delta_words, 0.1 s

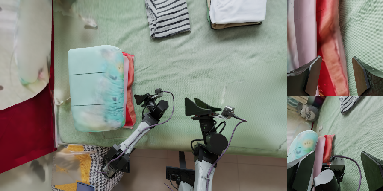R 70 627 4, -19 12 97, 55 83 1, 86. L -242 794 33, -59 26 77, 38 93 -2, 59. Camera 855, -26 97 4, 97 26 0

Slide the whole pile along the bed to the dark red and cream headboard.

R tipaway 0 open 1 L left 45 down 6 away 1 tipnear 1 close 1
